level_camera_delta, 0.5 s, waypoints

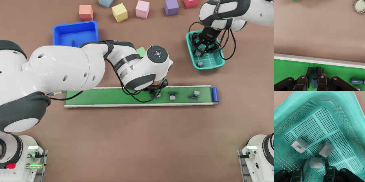R 297 1013 571, -23 93 -27, 90 10 -42, 35. L 55 996 361, 0 100 0, 99 0 13, 14. Camera 1038, -2 94 34, 100 2 0

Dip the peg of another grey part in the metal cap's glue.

R500500500500500500499 L481450504499490500501
